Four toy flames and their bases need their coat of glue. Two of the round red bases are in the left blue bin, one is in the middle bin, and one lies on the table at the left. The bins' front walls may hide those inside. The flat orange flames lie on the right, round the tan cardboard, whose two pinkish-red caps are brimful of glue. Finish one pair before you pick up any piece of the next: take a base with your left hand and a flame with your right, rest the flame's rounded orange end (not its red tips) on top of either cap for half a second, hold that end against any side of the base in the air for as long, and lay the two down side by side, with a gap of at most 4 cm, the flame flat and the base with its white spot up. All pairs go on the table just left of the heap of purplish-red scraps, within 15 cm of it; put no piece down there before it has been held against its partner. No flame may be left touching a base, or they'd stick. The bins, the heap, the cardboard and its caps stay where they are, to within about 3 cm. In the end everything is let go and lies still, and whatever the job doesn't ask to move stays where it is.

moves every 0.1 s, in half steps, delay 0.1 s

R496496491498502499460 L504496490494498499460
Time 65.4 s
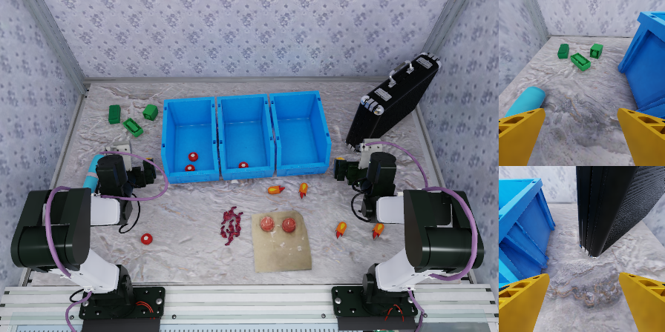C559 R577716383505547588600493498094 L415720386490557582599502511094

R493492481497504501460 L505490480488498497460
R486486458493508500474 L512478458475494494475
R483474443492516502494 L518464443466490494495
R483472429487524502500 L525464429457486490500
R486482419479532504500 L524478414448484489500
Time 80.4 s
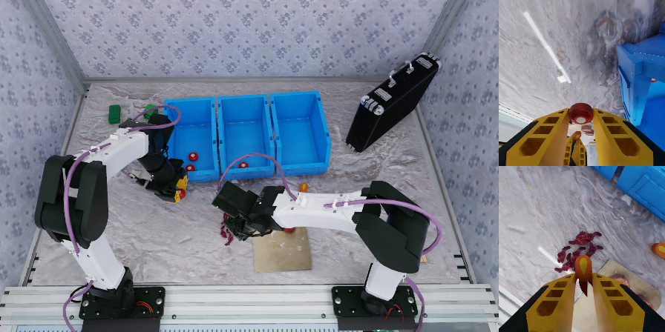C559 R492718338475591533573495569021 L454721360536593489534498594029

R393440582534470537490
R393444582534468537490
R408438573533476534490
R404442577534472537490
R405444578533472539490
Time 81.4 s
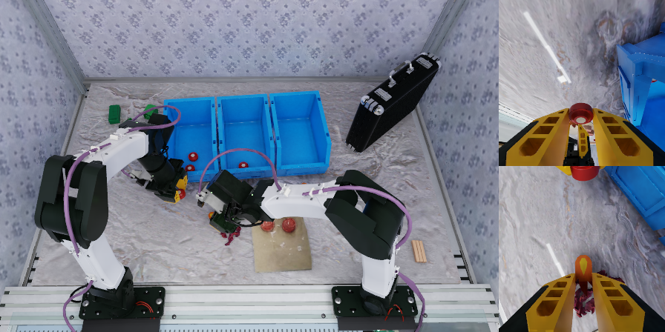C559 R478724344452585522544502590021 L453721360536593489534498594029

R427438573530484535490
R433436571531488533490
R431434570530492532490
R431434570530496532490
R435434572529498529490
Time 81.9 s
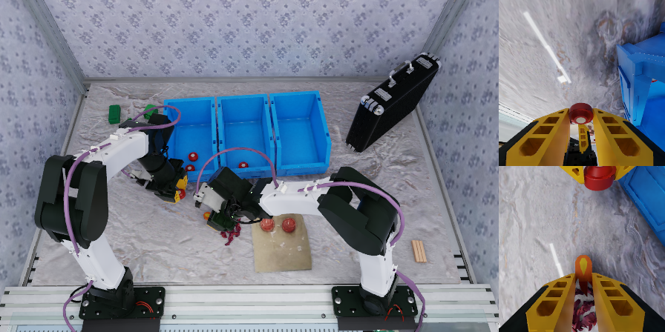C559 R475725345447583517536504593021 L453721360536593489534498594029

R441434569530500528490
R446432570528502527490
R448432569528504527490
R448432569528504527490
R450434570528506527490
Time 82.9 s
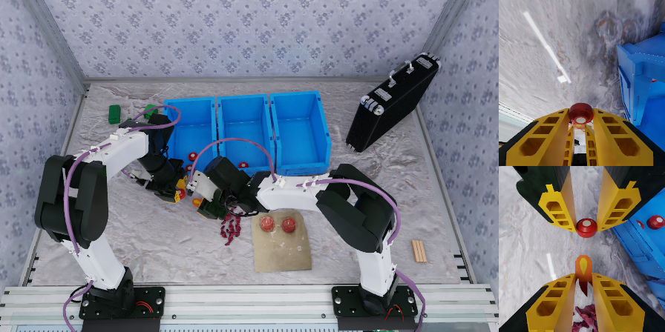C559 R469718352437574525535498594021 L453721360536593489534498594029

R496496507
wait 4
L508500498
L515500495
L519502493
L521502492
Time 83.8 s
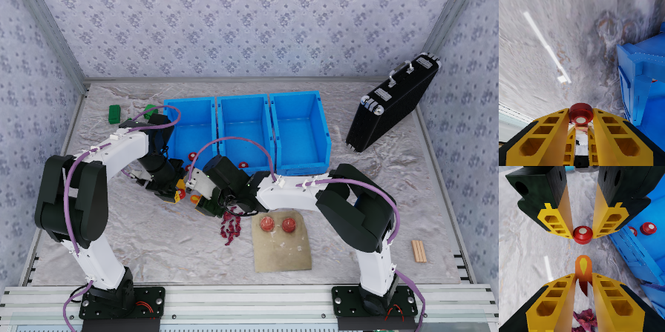C559 R468718353437573527535497593021 L454722360536593489534498594029

L522500495
L523498497
L524498498
L524498498
L520498503
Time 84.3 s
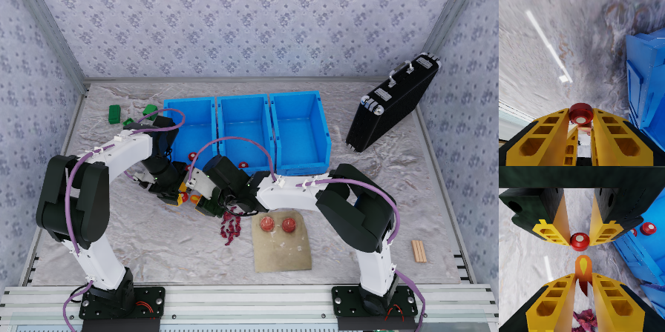C559 R468717353437573527535497593021 L456722358535593487535500594029

L515496507505498499490
L514496508508498498490
L514496508508498498490
L513494510508498498490
L512492512508500498490
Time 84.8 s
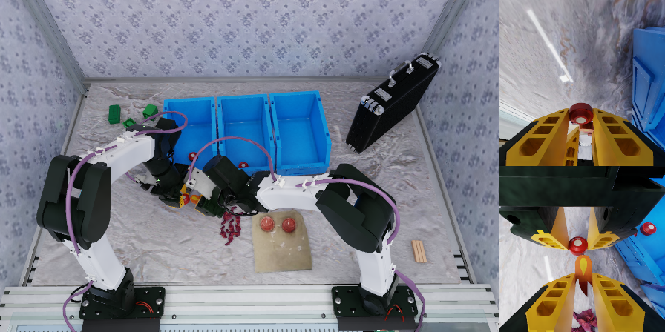C559 R468717353437573527535497593021 L457723357535593487534501594029

L508490510507500497490
L506490509505500499490
L505490508
R500500496 L504490505
L504492505
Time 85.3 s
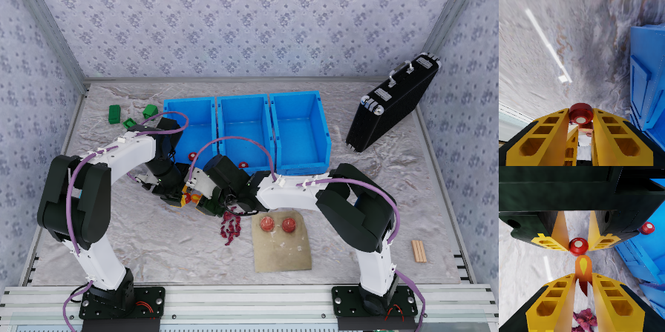C559 R468718354437573527536496593021 L457723358535593488533500594029

L504492505
L504496505
L502496504
hold
R497496501
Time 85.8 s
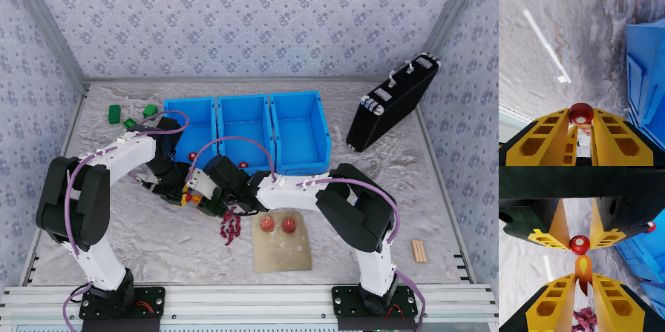C559 R469718353438574527536496593021 L458722358535593489534498594029

R497496501
R497496501
hold
R497496501
R497496501
R505502499 L497514498
R512508496 L496524500501500503490
R520522494 L493544500503500511490
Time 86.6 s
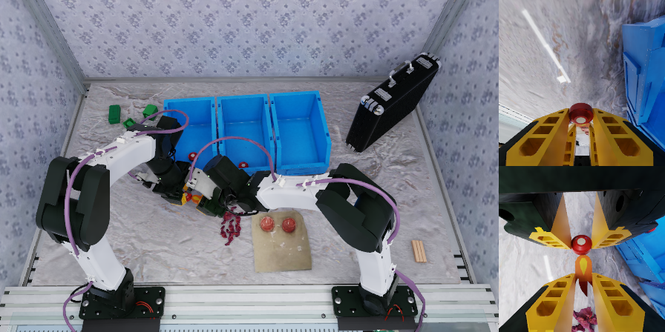C559 R469718353438573527536496593021 L458722359536593490534497594029

R525536490 L489558498505500519490
R523534489 L485560493501500522490
R516532493500500500490 L481556493500498523490
R510530499499500497490 L477554495500496523490
R510536499 L475554492498498522490
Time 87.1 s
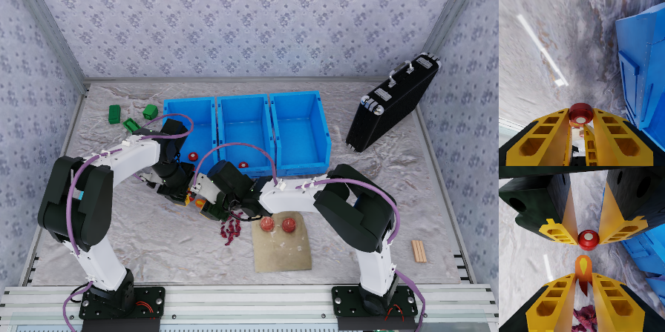C559 R470722352437573527536496593021 L459725361532594495535493594029

R514542497497500493490 L476552490496498521490
R514542497496500491490 L476550490496498518490
R511538497497500489490 L475548487494498517490
R511536497496500488490 L476548485493498515490
R510532499497500489490 L476550485493498515490
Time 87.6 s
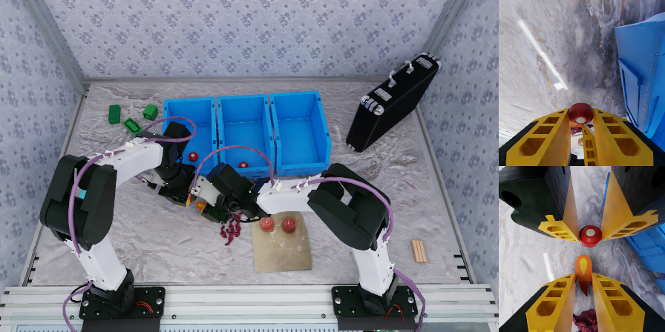C559 R471727352440576525536497593021 L459728361529595497535492593029

R510528499498500492490 L476550485493498515490
R511524497498500492490 L476546485493498515490
R511520497498500492490 L478542486493498515490
R511518497500500493490 L478538486492498514490
R511514497500498493490 L477538484492498514490
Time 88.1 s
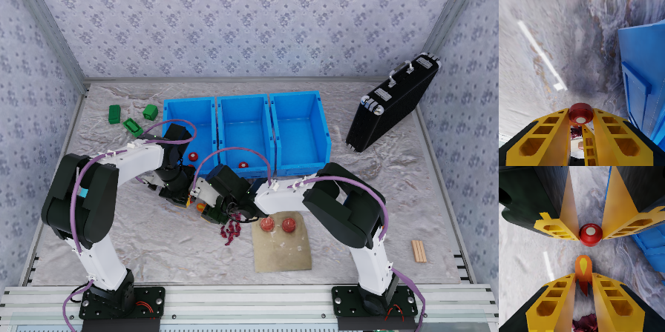C559 R471728352441576525536497593021 L459730361529596497535492594029

R511516497500498493490 L477536484492498514490
R511516497499500495490 L477536484492498514490
R509514496499500495490 L481530486493500512490
R509512496499500495490 L486518492498500508490
R508510498 L492506498
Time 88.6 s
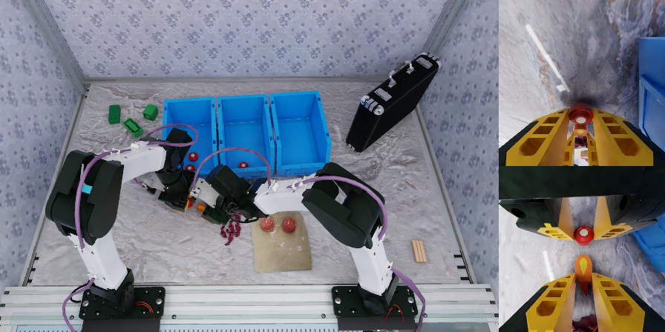C559 R471729352441577525535497594021 L456734359524597494535498594029

R508508498
R505506499
R503504499
R503502499
R503502499
hold
R503502499498500499514 L500498500498500499514
R501502498498500499511 L502498501498500499509
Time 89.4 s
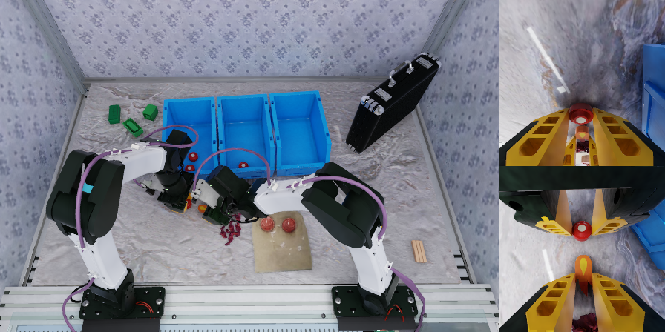C559 R472730352442578524535496594022 L456735359523597494535497594029

R503502499498500499510 L502498501500500500508
hold
hold
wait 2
R500488500 L502488501
R503478499 L502478504
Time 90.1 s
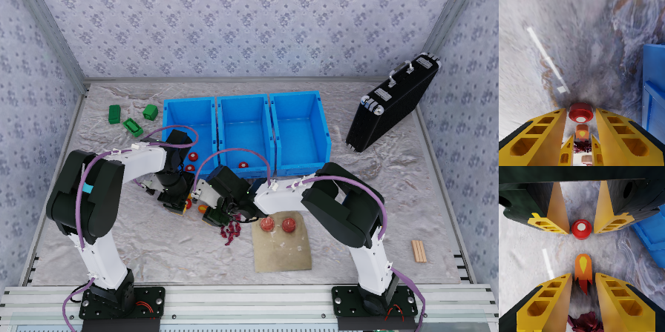C559 R472730352443579524535497594032 L456735359523597494535497594038

R505454499502506501500 L504458509
R511430497502510501500 L506438513
R523410497501522503500 L505426508
R527392502501534505500 L501422494
R539394510503548507500 L496422472497508501500
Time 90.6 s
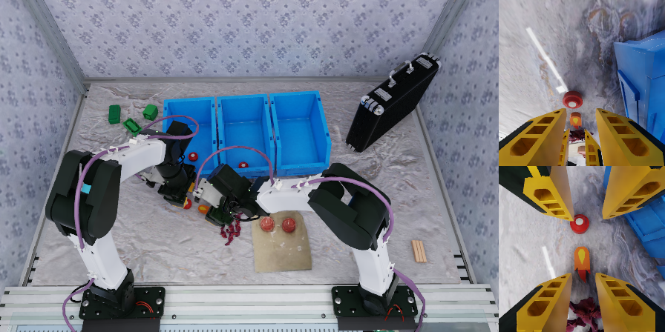C559 R475724352447580527541496591032 L457727362524597495535496594038

R553412509501556505500 L496426457496516502500
R572440509501560503500 L497434451496530502500
R587462507499562502500 L498440454498542503500
R597476510500564500500 L496446472500552504500
R599476518501564503500 L494450487499558506500
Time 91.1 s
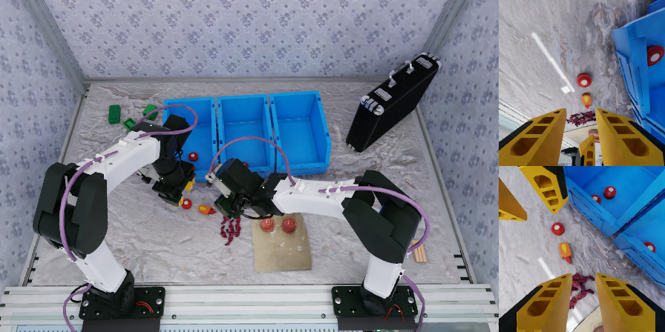C559 R487716353459581542567495574032 L457716356522597491548497588038

R599472523502566504500 L495458511501560505500
R603470528504566505500 L497468528500562507500
R604472526504566505500 L497486547496564510500
R603474523504566505500 L494498560495566511500
R604476521504566505500 L492502568496566510500
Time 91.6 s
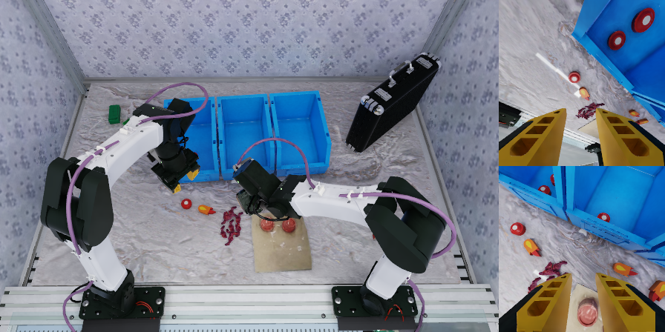C559 R504715357478582553589494546032 L459710365517598488575495566038

R604476521504566505500 L490500569496564510500
R606478518504566505500 L482500571496564510500
R606480518503566502500 L478502571496562510500
R607486516503566502500 L476508558496562510500
R604492514503562502500 L476514546496560510500
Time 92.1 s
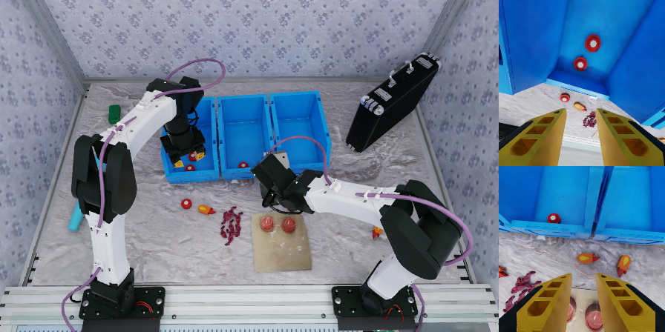C559 R521714362499582557599494511032 L460709381510599487594495535038

R580492507506548501500 L478514524495546509500
R567498501506544501500 L481524516493536507500
R556502501506542501500 L481530512494528506500
R556506504506542501500 L483534516495524504500
R547504500504532500500 L484528514497518505500
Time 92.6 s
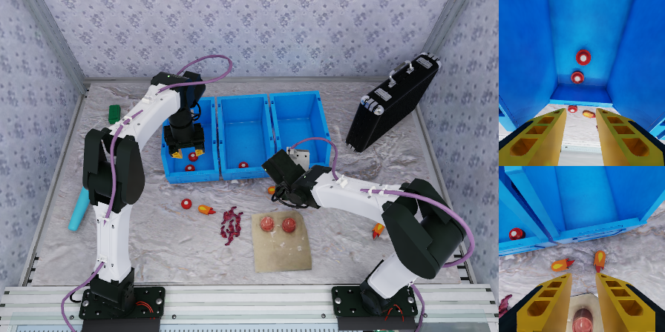C559 R531715364512582556599495486032 L459712384505599484599497514038

R538514495504526498500 L486530515498512503500
R532518494502522497500 L489530514501508503500
R531522495502522497500 L491534515501506503500
R530522497502522497500 L489538514
R526516500504520498500 L489540510
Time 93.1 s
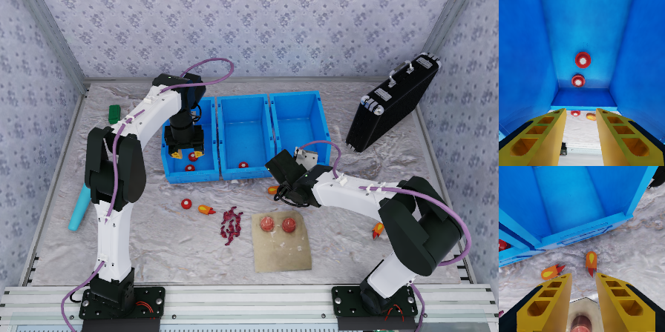C559 R534718364518582554597495476032 L459714385504599484600498509038

R522516499505516496500 L489542507
R521516501507514497500 L489542507
R519514500507512497500 L489538507
R515506502507510500500 L489534507
R511500505509508501500 L489528507
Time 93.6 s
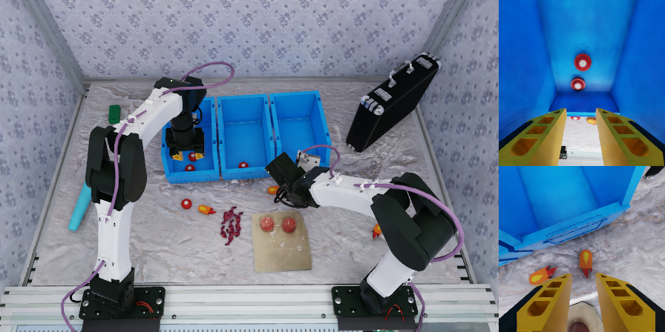C559 R536722363521583552596493472032 L459717385504599484600498509038

R510496506509508501500 L489526507
R511498505507508500500 L488526504
R510496504507508500500 L488526504
R510496504507506500500 L489522503
R506496501505504499500 L493512503
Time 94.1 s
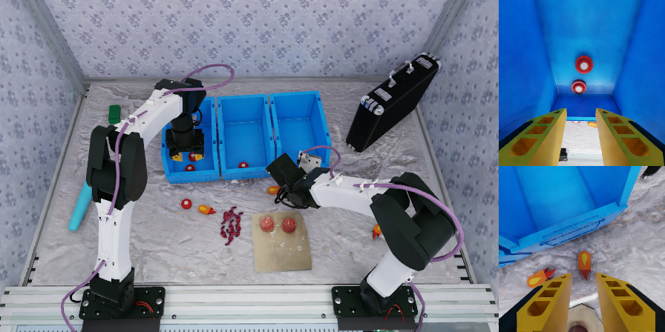C559 R537722364523582553595493470032 L457720385503598483600499508038

R502494504 L498504503
R498492503
R496494502
R497494501
R497494501
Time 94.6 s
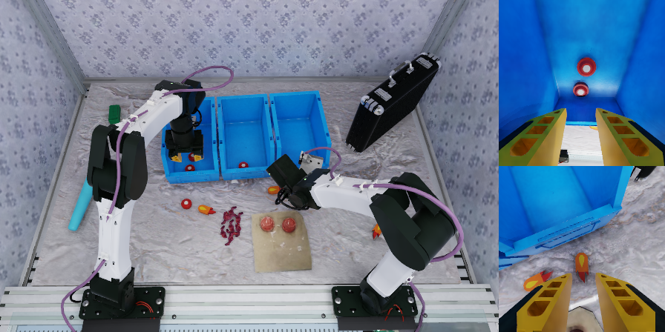C559 R538722364524581554595493468032 L457720386502599483600499508038

R497496501
R497496501
R497496501
R497496501
R497508505501500503518 L501518498500500500508
R498518511501500503518 L501536498500500500508
R499520509499498502510 L501536498500500500505
R504530505 L502538501
R505540499495498497500 L504534505
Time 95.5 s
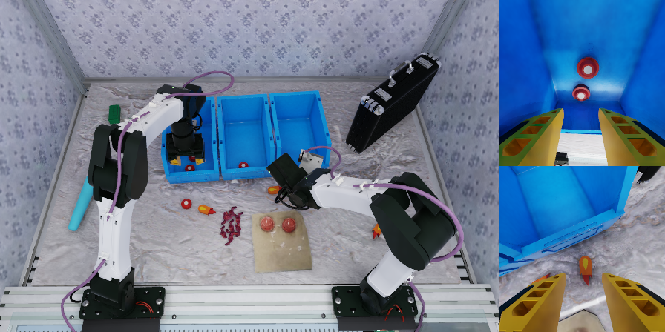C559 R537721366522580556594497467049 L457725385502598482600500508045

R505544496493496496500 L504534505
R505544496491496495500 L503532502
R505540496491496495500 L503528502
R505536496493496496500 L503522502
R506538494491496495500 L504520500
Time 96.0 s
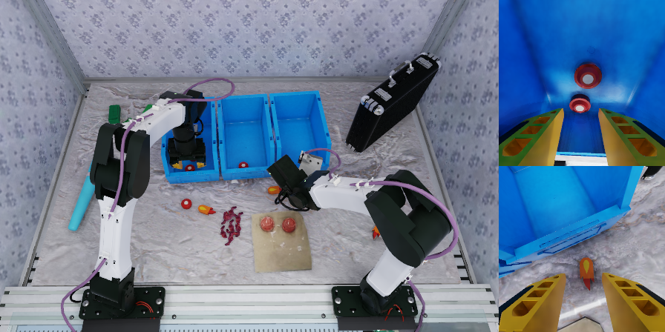C559 R537724367522579557594498467049 L457730386502598483600499508045

R507540493491496495500 L503520499
R507542493491496495500 L502522497
R508538491491496495500 L504516498
R507532493491496495500 L503512499
R506528494491494495500 L503506499
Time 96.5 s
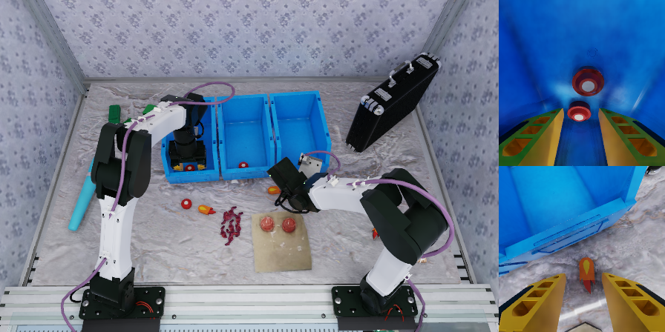C559 R537726366522579557594498467049 L457733386502599483600499508045

R507528493490494494500 L502504497
R508528491490496494500 L502504497
R506528490490496494500 L502504497
R505524491491496495500 L502502497
R502516492494496499500
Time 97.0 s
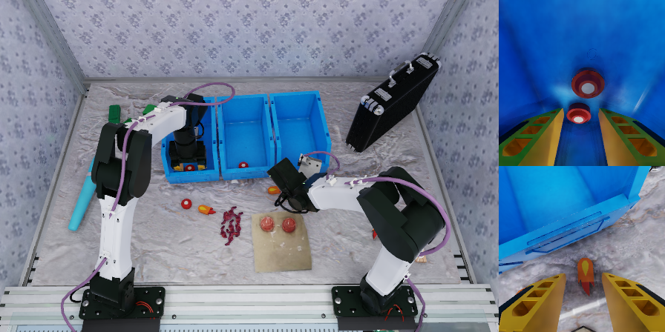C559 R538729366523580555595495468049 L457734386502599483600499508045

R500508496
R497504498
hold
hold
hold
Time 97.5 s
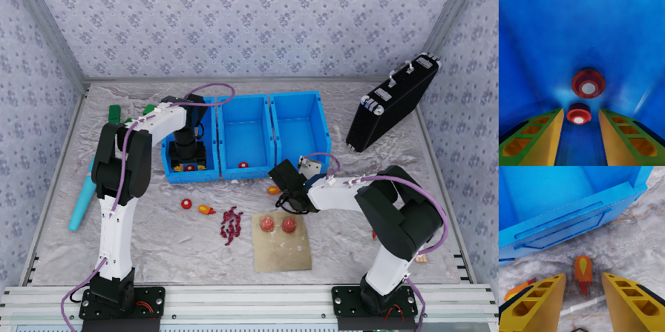C559 R538730366522581554595494470049 L457734386502599483600499508045

hold
hold
R500500500500500500460 L500498500500500500460
R500500500500500500460 L500498500500500500460
R500500500500500500469 L500498500500500500472
R500500500500502500479 L500498500500500500472
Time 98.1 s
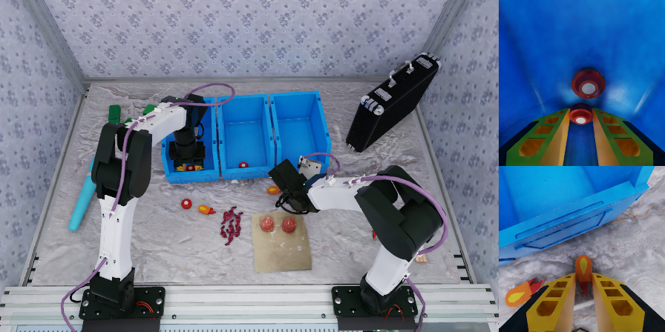C559 R538730366522581554595495470021 L457734386502599483600499508029

R500500500501500498479 L500498500500500500472
R500500500501500498479
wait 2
R502482501 L502484504504500498490
R502464501 L503468507509500496490
R496434495498498499490 L508434514519500493490
R491402492497496501490 L512400519528500489490
R474390477494488506490 L515368526521498492490
R461398457489478507490 L516354528513498494490
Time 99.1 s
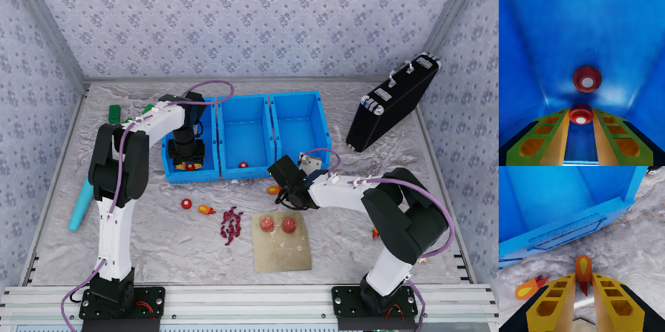C559 R537721366521581555595495470021 L457727387504599489600497508029

R449436429477468503490 L513376510499492497490
R446462416471464501490 L502410478487486502490
R454474422474468500490 L494454452476484504490
R453474424476468502490 L490476433472476504490
R449468426476466504490 L490486424476468502490
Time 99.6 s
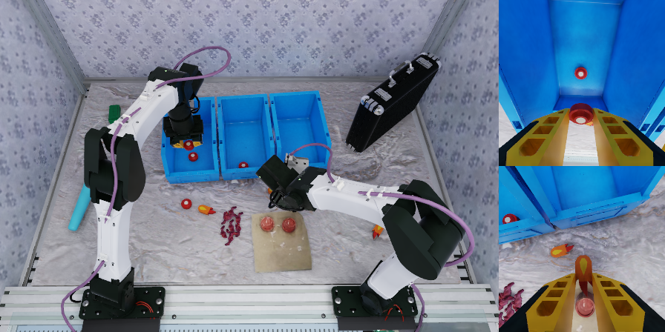C559 R527716355511588546599493489021 L458709389505599491599496515029

R447466433478468505490 L491488427478468501490
R446468432478468505490 L490484412485462498490
R448472428477468503490 L490468409495460492490
R454476434478470501490 L495462417502462489490
R461494441479474499490 L499464429510458487490
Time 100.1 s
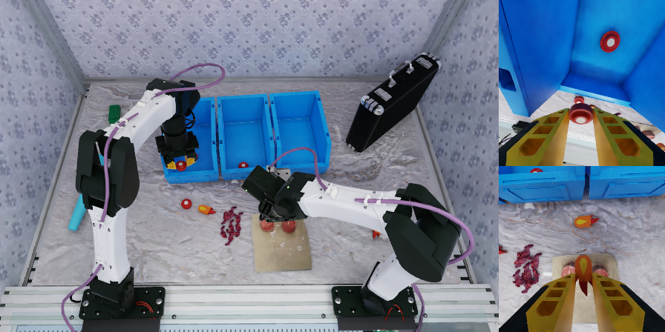C559 R516714343501593537599495510021 L453711372503597477593505535029

R470512449480478497490 L501476433510456487490
R477520453483482494490 L502486436507460488490
R482524463486486496490 L504492437507458488490
R488524474491490499490 L506500440508456486490
R492522483493494500490 L507504443508460486490
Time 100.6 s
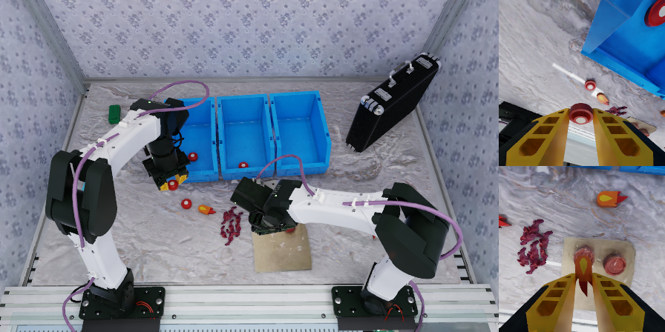C559 R512718337500595530598494520021 L449712357508598480582505556029

R495522485495496501490 L512510458508464486490
R494518487495496501490 L517512475510468487490
R494514487 L518516483508472486490
R496510488 L520512486507476488490
R496508488 L520500494508484486490
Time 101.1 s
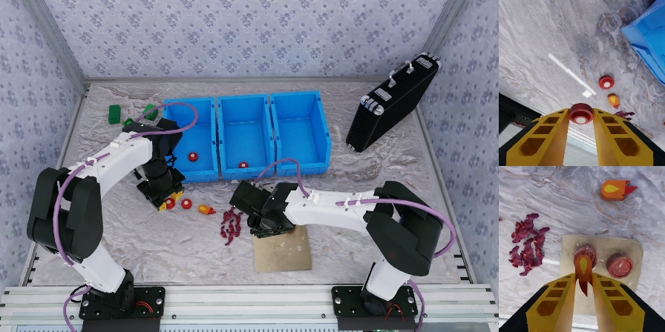C559 R512721337500596529598494520021 L448718349513598482570504571029

R499510486 L522498499509488489490
R503512483 L522498499509490489490
R507514481 L519500495506492490490
R506510483 L518498494506492490490
R511508478 L518492497506494490490
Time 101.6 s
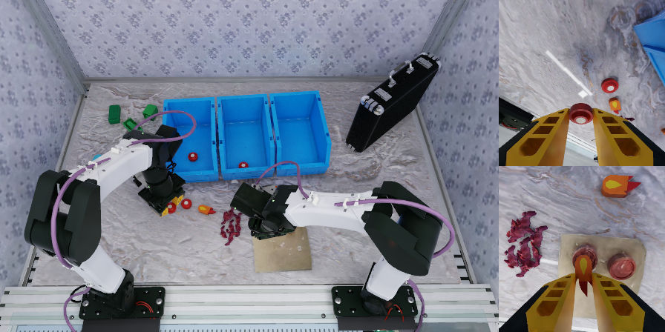C559 R512723337500596529598494520021 L448721348514598484566503575029

R515508476 L519488500507496488490
R516508474 L519484500506498490490
R515508476494496499490 L519484500506500490490
R514508478494496499490 L517484499506500490490
R514508478492496498490 L517484499506500490490
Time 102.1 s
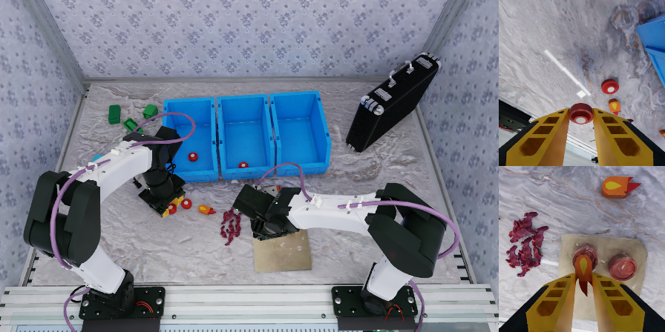C559 R512723337498595531598496520021 L449721349515598486565501576029

R512506477493496496490 L514486499504500490490
R512506477493496496490 L510494499
R514506478493498496490 L505500499
R513506480493498496490
R513506482491498495490
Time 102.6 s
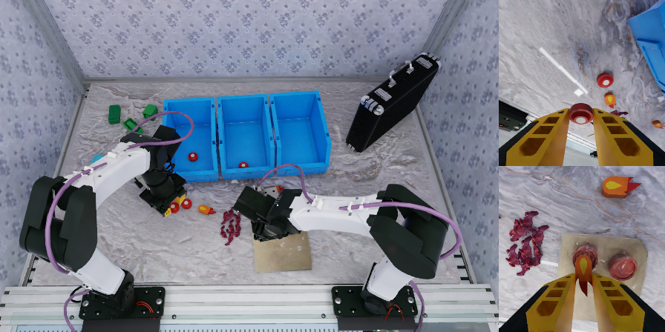C559 R512723336497595532598496521021 L451719348520597487565497576029

R511506486491500495490
R511506486493500496490
R511506486493500496490
R510506487493500496490
R510506487493500496490
R509506489493500496490
R511506490493500496490
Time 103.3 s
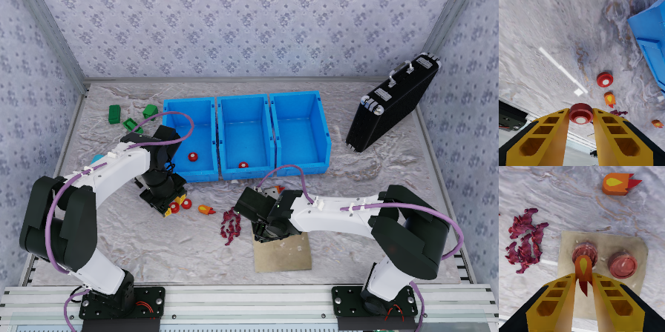C559 R513723335497595531598496521021 L451719348520597487565497576029

R511506490493500496490
R511506490493500496490
R510506492495500497490
R510506492496500495490
R510506492496500495490
R509506494496500495490
R509506494496500495490
R509506494496500495490
R509504494496500495490
R509506494496500495490
R509506494496500495490
R509504494496500495490
R507494493 L501502498498494499490
R506482494498498496490 L504504498497488498490
R500456496504486498490 L507508497493474493490
R491432504512476500490 L512512496489462487490
R466416517521464508490 L513512494488454481490
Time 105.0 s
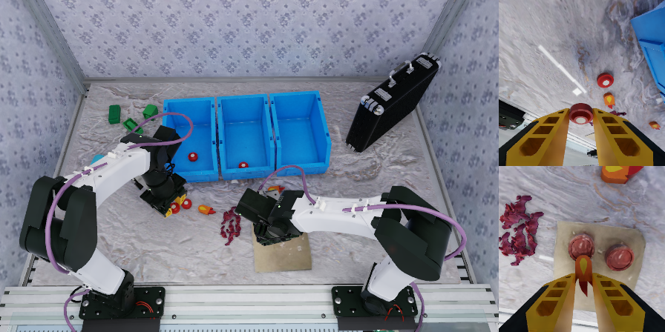C559 R516722330501597524596492527021 L452720348522597487559497581029

R438400537533456518490 L514512497487448478490
R403404551542452528490 L512506500491454480490
R384412556544450532490 L512500503494464482490
R367430560545450534490 L511496505498476487490
R383436562540466534490 L507492507499484490490
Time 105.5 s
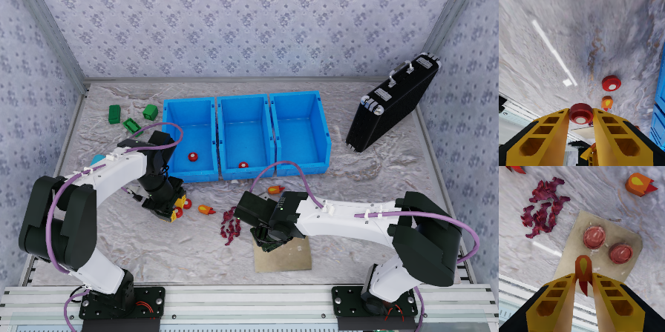C559 R511716328492596527584492554021 L453723347532594487539499592029

R369442565540466538490 L506490506500490493490
R385446561536476536490 L504490505501492494490
R368448562536470541490 L501490505501494494490
R351446564538464545490 L501492505502494497490
R364442562537472544490 L501492503
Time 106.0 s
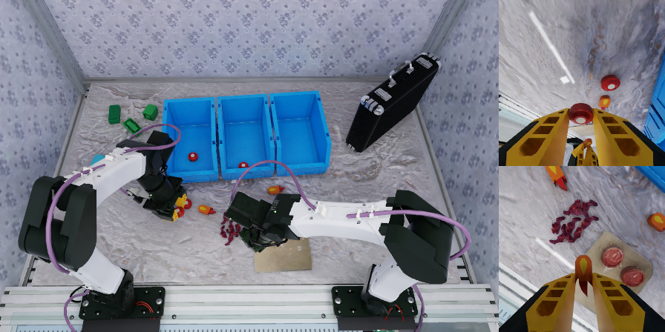C559 R501717330480594529571494570021 L453722348535593488535499594029

R384438560534482540490 L502494501
R375436562534478544490 L502496501
R357442565535470547490
R367442564534476544490
R385436561532484543490
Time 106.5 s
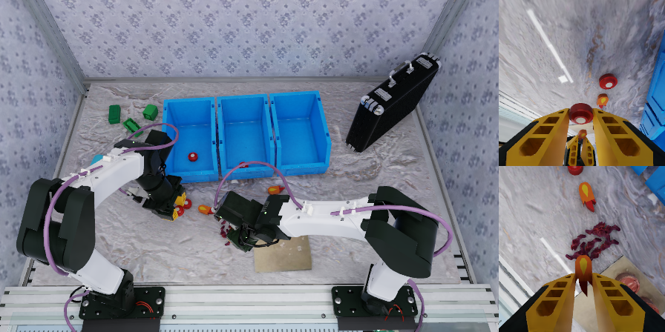C559 R491720331469591527558496581021 L453721348535593490534498594029

R385434566533484546490
R377440570532480548490
R375446571532476548490
R387440569531482545490
R392432572530486547490
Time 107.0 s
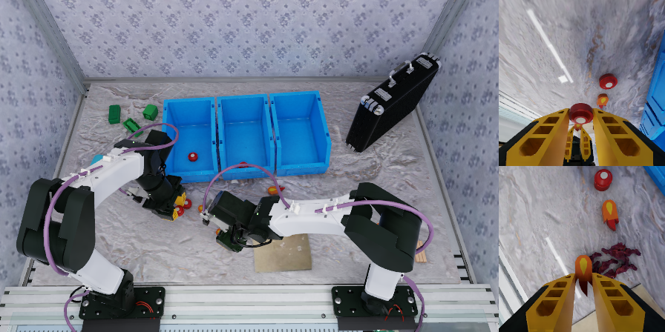C559 R484724331459588522546499589021 L453721348535593490534498594029

R395430572530488547490
R397434573531490545490
R403436570531490542490
R406432569531492542490
R407430572529496541490
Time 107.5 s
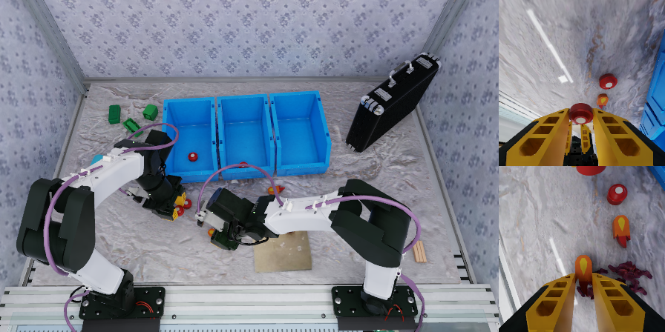C559 R479726333451585518536501593021 L453721348536593490534498594029

R408430573527500540490
R411430572528502538490
R418430569526504537490
R423428568527504536490
R426428567527506536490
